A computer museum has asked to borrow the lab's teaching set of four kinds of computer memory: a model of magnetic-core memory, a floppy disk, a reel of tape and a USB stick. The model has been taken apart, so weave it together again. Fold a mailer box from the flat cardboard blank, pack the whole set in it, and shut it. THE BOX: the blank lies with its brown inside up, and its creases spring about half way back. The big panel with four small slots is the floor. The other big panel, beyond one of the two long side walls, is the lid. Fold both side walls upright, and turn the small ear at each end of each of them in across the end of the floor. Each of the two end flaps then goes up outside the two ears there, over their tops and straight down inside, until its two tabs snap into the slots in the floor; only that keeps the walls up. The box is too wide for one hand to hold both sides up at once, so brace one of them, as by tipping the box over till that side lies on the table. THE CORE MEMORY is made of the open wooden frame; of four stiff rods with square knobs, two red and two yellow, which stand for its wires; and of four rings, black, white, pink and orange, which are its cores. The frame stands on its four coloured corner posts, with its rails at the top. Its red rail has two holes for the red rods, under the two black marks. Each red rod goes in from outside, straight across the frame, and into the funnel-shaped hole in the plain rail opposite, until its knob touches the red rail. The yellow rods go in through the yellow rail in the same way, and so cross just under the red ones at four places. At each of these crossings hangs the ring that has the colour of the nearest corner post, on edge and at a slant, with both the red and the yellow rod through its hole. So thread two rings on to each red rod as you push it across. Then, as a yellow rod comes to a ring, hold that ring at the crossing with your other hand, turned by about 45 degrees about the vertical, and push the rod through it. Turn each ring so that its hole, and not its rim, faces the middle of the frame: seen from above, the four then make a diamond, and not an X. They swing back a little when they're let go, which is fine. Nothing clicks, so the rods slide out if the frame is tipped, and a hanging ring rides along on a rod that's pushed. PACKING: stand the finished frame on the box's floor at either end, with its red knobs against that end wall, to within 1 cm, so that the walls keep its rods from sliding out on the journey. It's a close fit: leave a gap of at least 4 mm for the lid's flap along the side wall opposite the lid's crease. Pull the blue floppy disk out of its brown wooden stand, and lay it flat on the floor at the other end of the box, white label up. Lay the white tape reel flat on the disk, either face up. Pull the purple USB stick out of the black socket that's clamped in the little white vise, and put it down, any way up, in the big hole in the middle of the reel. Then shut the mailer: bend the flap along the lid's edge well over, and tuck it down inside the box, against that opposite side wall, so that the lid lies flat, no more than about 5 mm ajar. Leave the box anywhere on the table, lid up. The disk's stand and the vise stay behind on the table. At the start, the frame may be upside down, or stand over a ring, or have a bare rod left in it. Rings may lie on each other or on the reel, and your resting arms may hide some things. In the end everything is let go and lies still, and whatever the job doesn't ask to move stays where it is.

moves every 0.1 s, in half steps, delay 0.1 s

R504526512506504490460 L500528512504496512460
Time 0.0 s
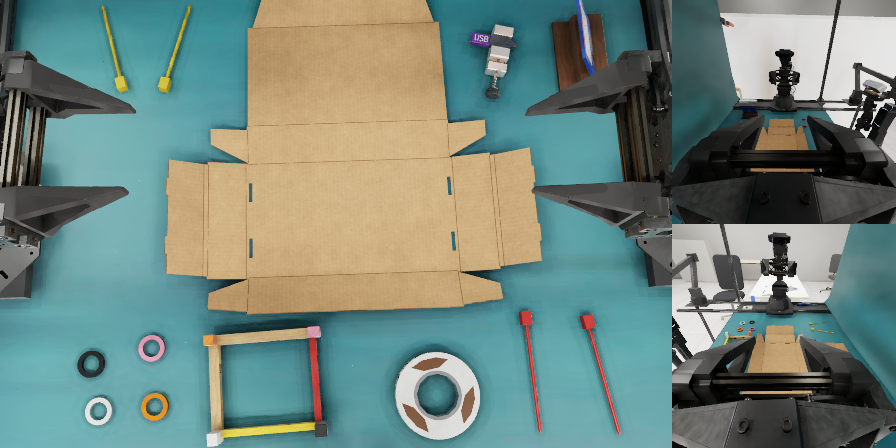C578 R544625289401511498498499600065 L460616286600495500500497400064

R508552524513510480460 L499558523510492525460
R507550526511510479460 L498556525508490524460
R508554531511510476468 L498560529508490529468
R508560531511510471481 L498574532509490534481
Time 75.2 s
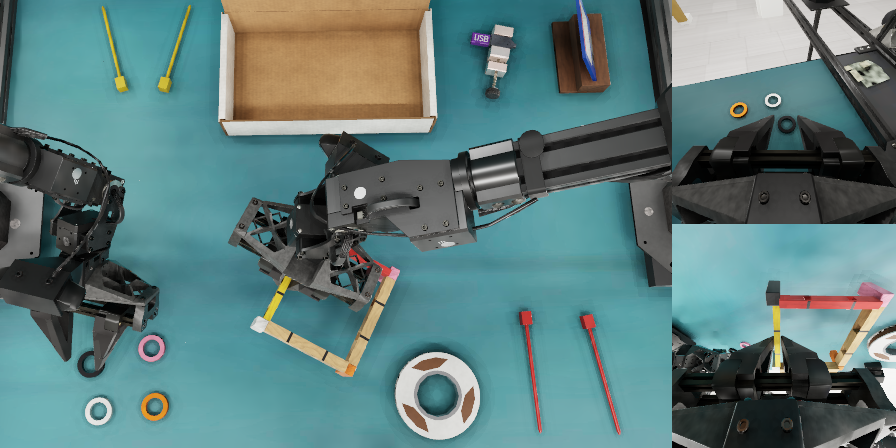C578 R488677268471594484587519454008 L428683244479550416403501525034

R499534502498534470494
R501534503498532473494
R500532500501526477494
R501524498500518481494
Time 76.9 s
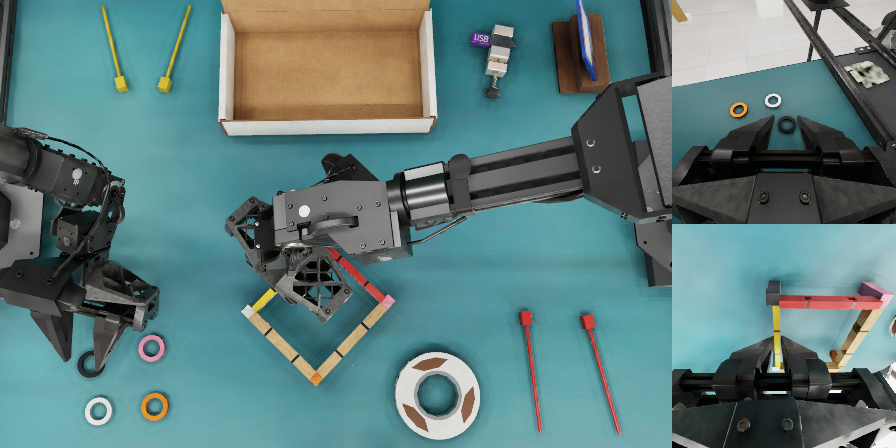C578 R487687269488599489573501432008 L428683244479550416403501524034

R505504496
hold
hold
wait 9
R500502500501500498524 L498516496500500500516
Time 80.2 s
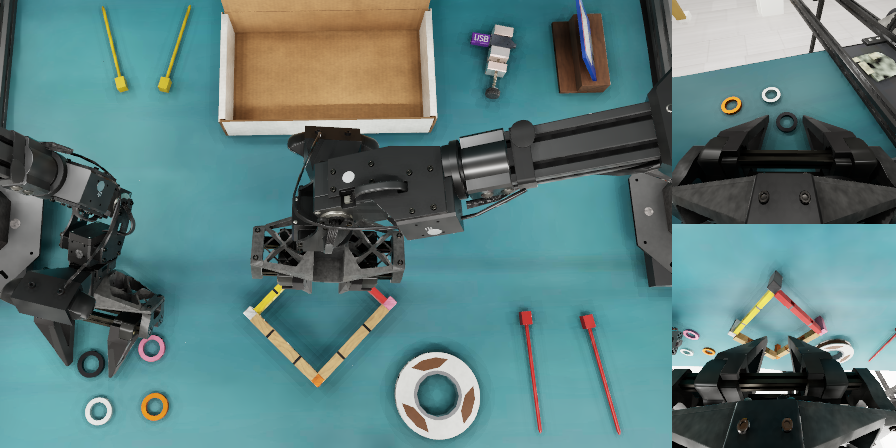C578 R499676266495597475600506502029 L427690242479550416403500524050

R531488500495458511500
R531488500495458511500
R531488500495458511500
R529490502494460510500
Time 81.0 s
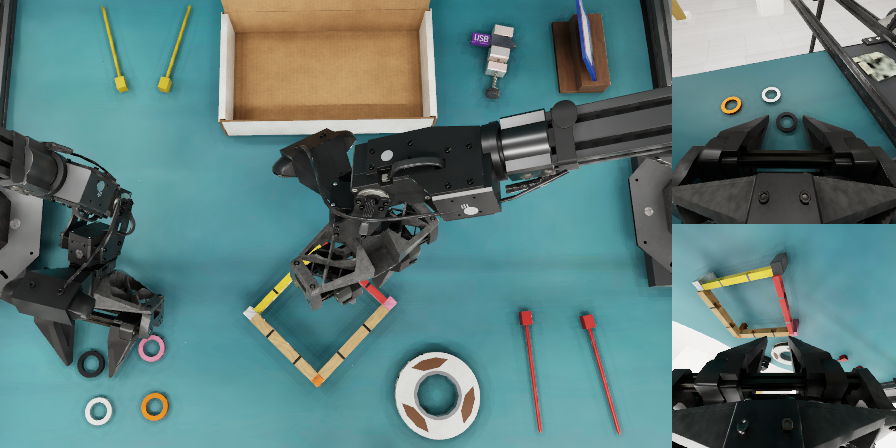C578 R510674265500594466582520554029 L427690242479550416403500524050

R531492500493460515500
R531494500491460514500
R531494500490460515500
R531494500492462516500
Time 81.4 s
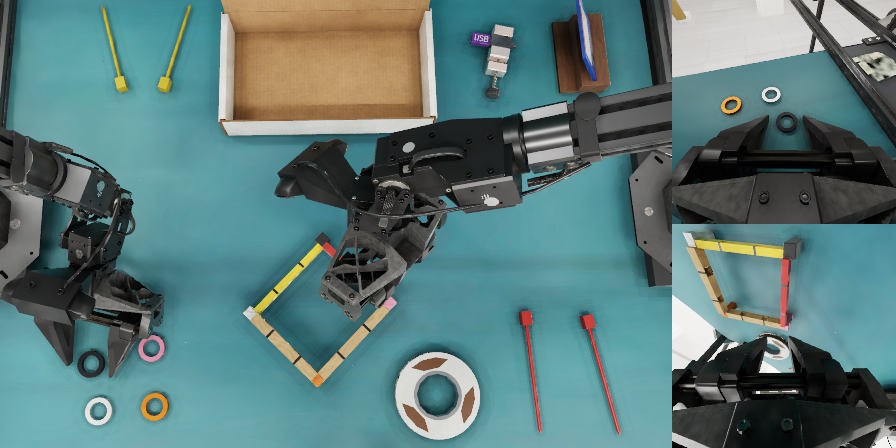C578 R515674264502592462562529573029 L427690242479550416403500524050

R531496500492462516500
R532494499491460518500
R532496499491462518500
R532496499491462518500
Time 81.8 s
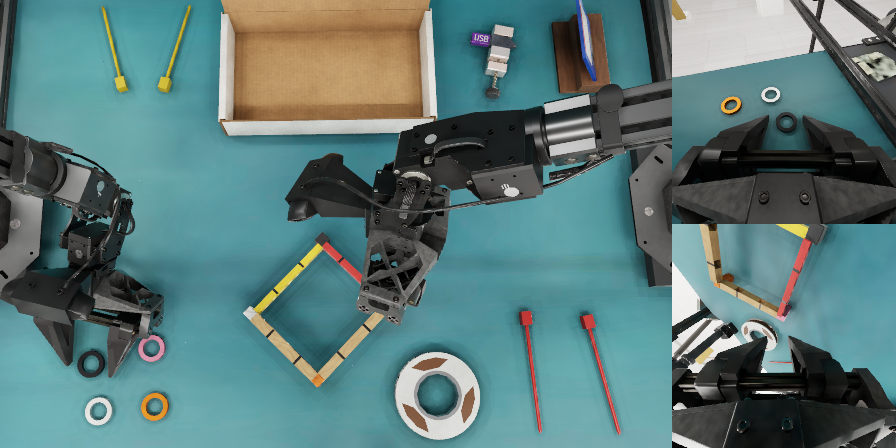C578 R521674263504590457537538585029 L427690242479550416403500524050

R532496499490462520500
R532496499490462520500
R532496499490464520500
R532498499490464520500
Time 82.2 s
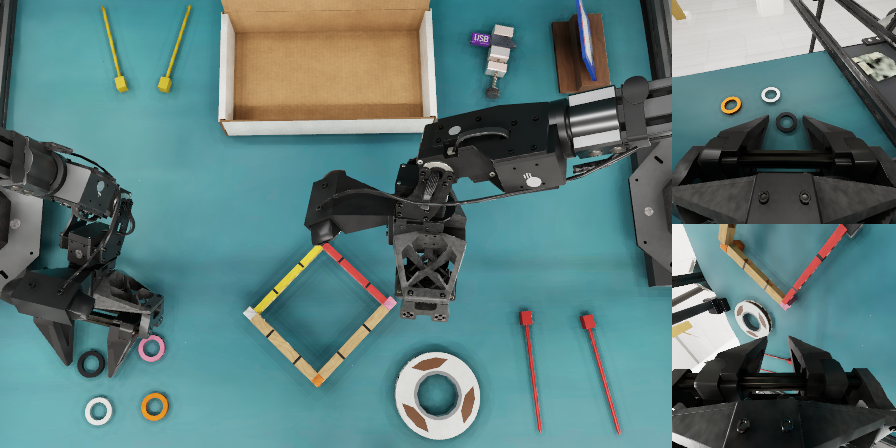C578 R526673262505588453509546588029 L427690242479550416403500524050

R533498497489464521500
R533500497491464522500
R533500497491466522500
R533500497491466522500
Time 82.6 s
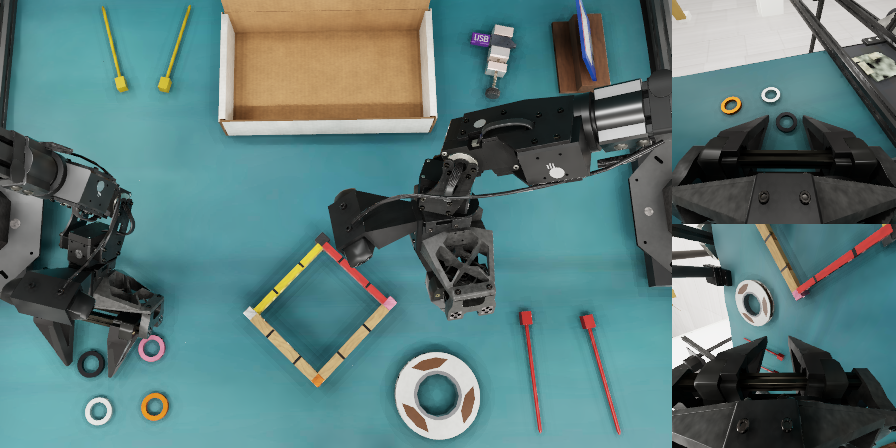C578 R532673261505586449480551584029 L427690242479550416403500524050

R532500499489466524500
R533502500489466524500
R534502498489466524500
R534504495489466524500
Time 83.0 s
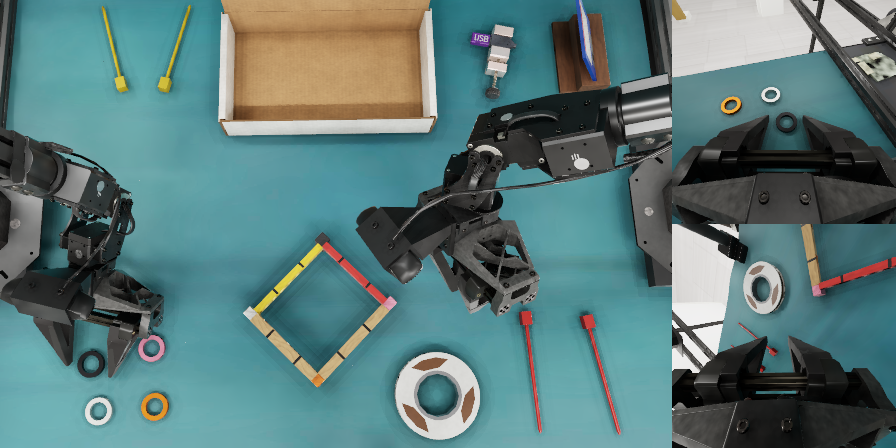C578 R538672261504583445453550572029 L427690242479550416403500524050

R534506495489468524500
R534506498489468524500
R535506496489468524500
R535508496489468524500
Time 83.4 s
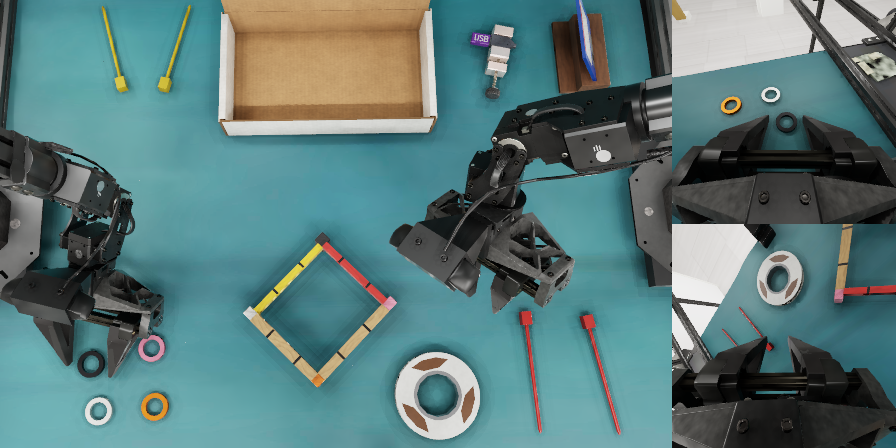C578 R543673260503581441429544556029 L427690242479550416403500524050

R535512496489468524500
R535514496489470524500
R535516496488470523500
R537518495489470524500
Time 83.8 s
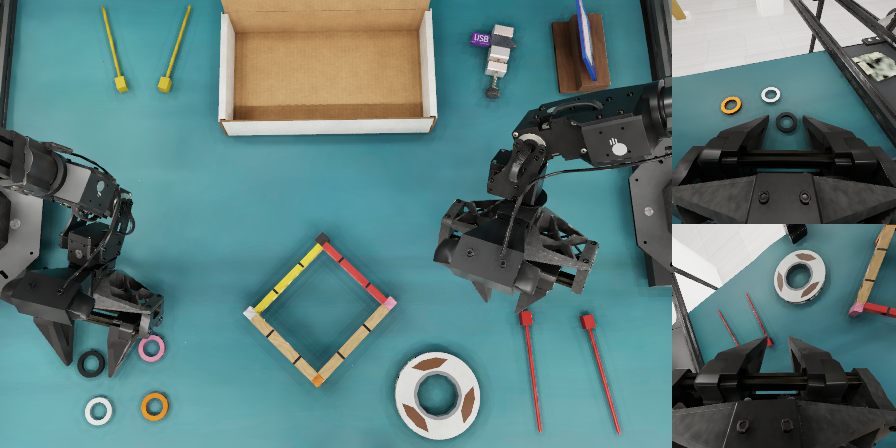C578 R549674259503578437412532535029 L427690242479550416403500524050

R534524495487470525500
R534528495487470525500
R530530498487474520500
R528532497489478514500
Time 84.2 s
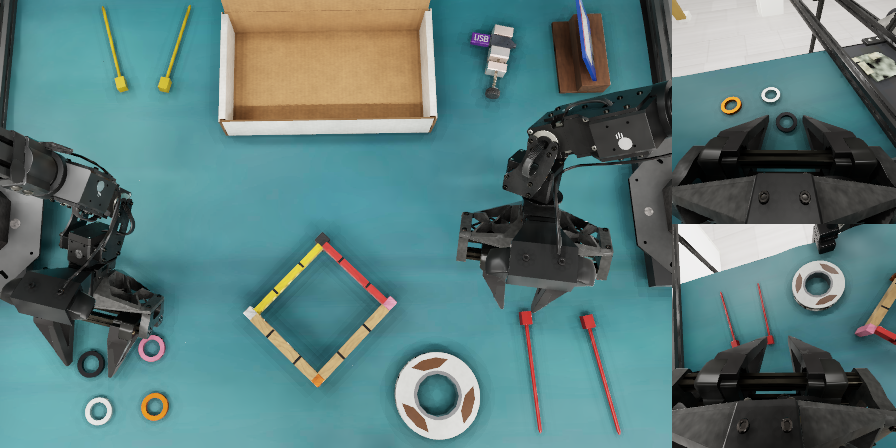C578 R554676258503574433403517515029 L427690242479550416403500524050

R525530497491482511500
R518522497493490503500
R517520496494494501500
R518522497493492503500
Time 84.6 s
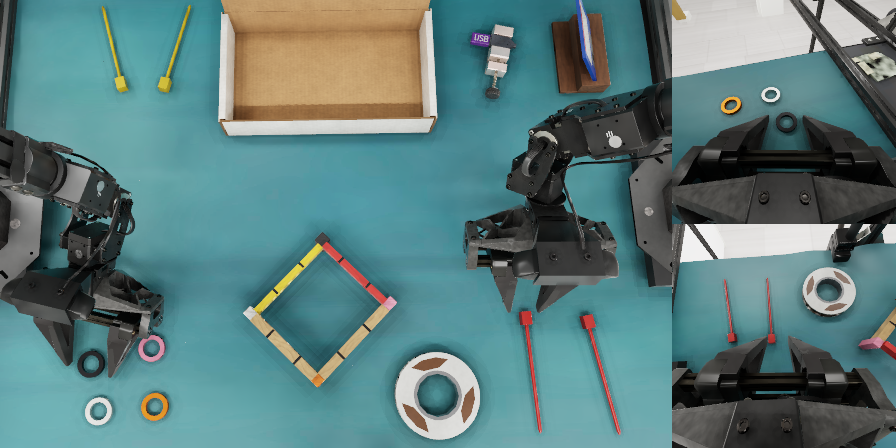C578 R557680258504571430400506501030 L427690242479550416403500524050

R520522498492490505500
R520522498492490505500
R521522497492490502500
R517518496494496498500
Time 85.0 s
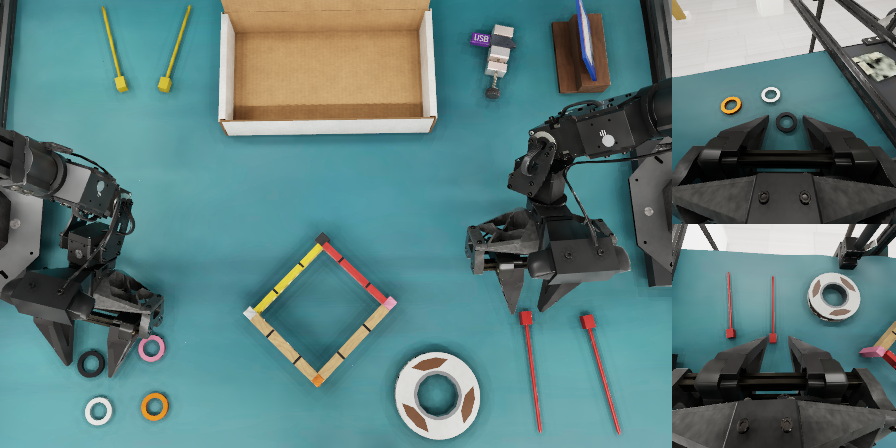C578 R558682258504570428400498493030 L427690242479550416403500524050

R514512497496500495500
R513510499497502493500
R513510499497502493500
R511510498497502493500
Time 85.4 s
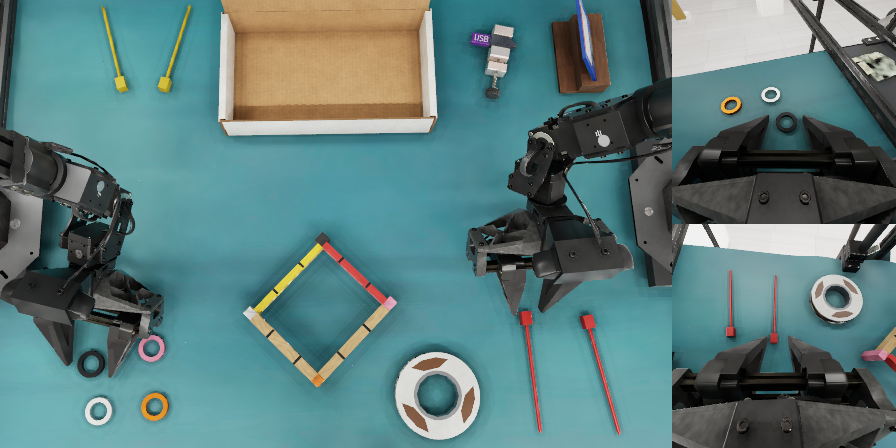C578 R559683258504569428400496491030 L427690242479550416403500524050

R511510498497502493500
R510506499499502494500
R506504499
hold
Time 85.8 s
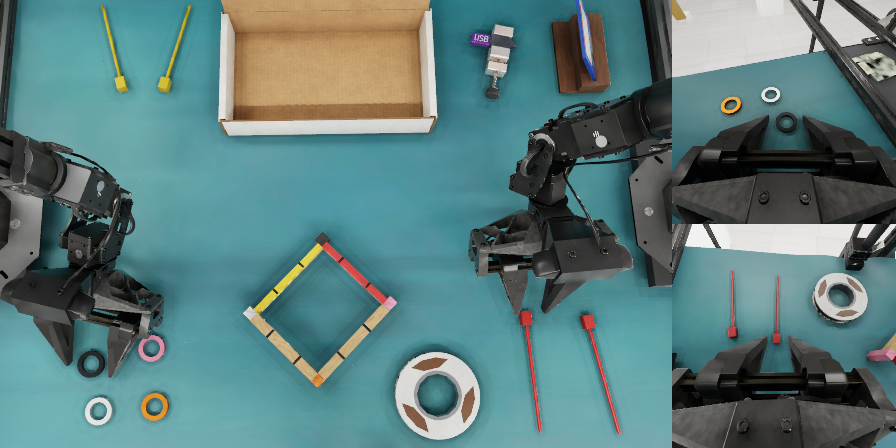C578 R560684258505568427400499491030 L427690242479550416403500524050

hold
hold
hold
R500514496498500499505 L500500500500500500460
R502530494498500499505 L500500500500500500460
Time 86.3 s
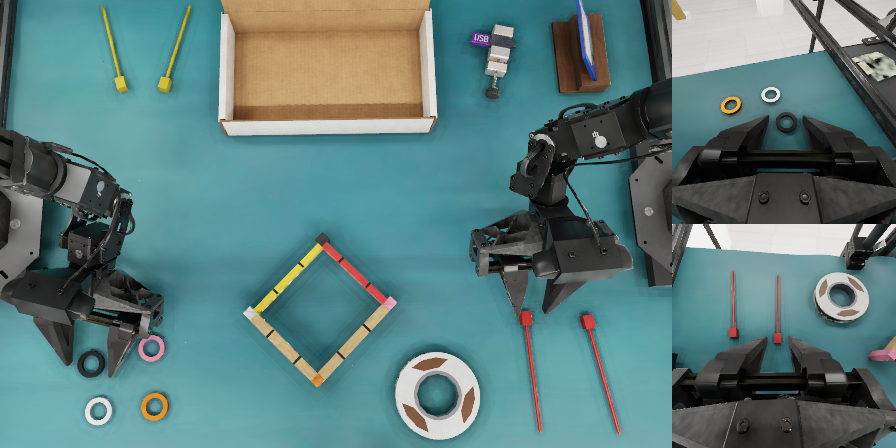C578 R560684258506568427400499492030 L427690242479550416403500524050

R503532492 L500502500500500500463
R503524492 L498500499500500500470
R501516491 L500500500500500500470
R503514492 L503500499500500500470
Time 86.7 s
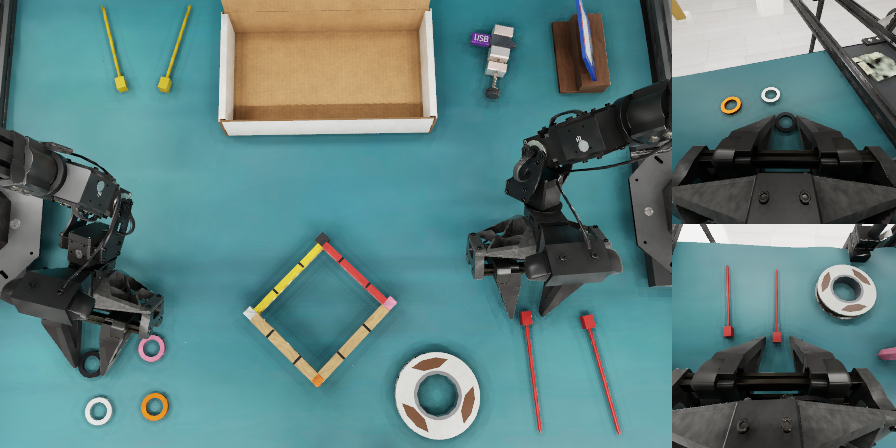C578 R560689257505567426400500493034 L427690242479550416403500524031

R504510493 L502474501501498498490
R504508493 L503448502500500496490
R503506495 L508448503504498479490
R503504495 L508462503507496467490
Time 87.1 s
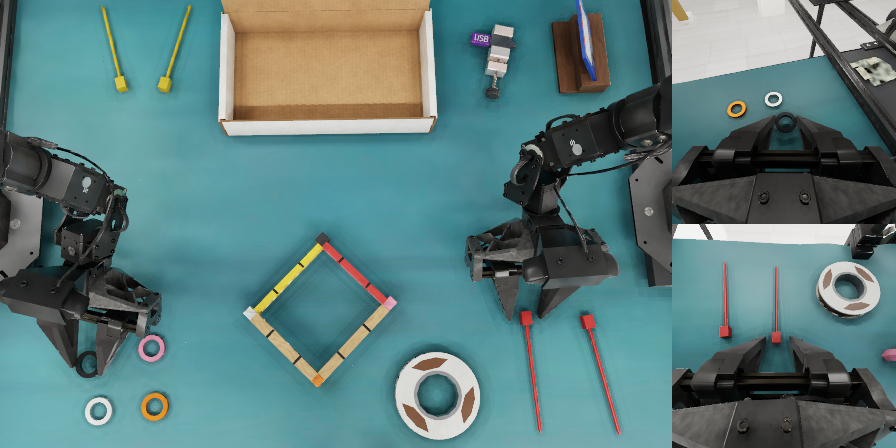C578 R560690257505567426400500493034 L428685242481551416403503524031

R503502495 L511474505510492459490
R502500497 L516478505512492455490
R502500497 L517478504511492457490
R502500497 L517478504511492457490
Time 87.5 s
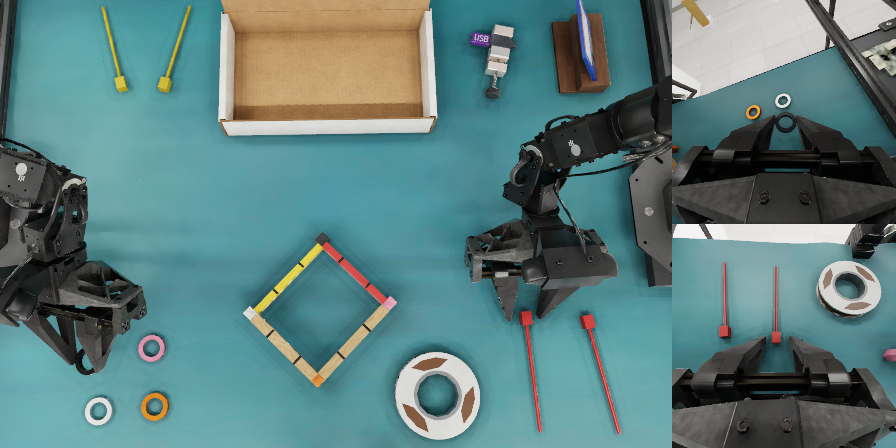C578 R560691257505567426400500493034 L430681243495557418405523521031

R502500497 L518478505513492456490
L522478507513494456490
L525478506513494456490
L526478507512494458490
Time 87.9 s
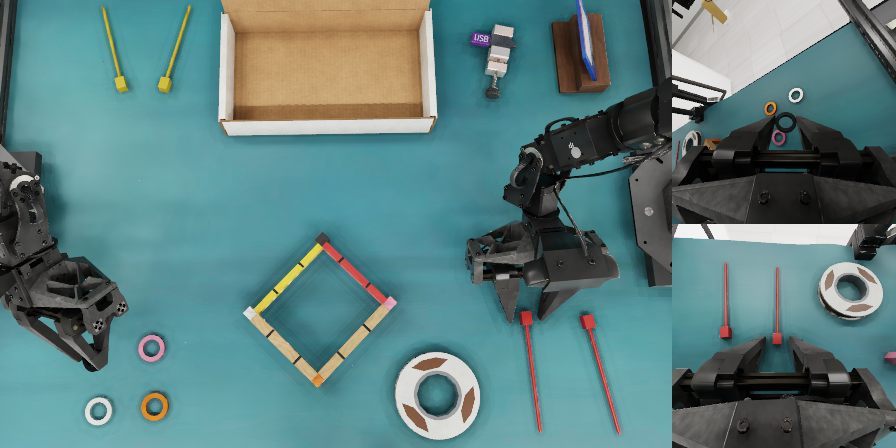C578 R560691256506567426400500492034 L433676244517563424416549522031

L528478508514494459490
L531478510516492460490
L539480513519492460490
L544480513520492461490
